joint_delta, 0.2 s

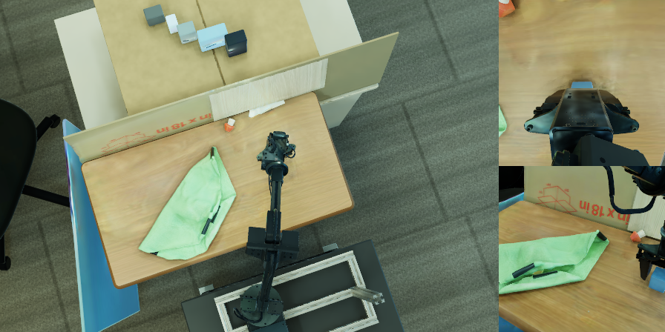R joints -24 25 3 1 60 -24, 340 -151 24, -1 0 -100, -1 -100 0, 42. Camera 122 -1 1493, 14 -5 -99, -31 -95 1

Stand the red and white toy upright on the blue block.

R499501495501498498502
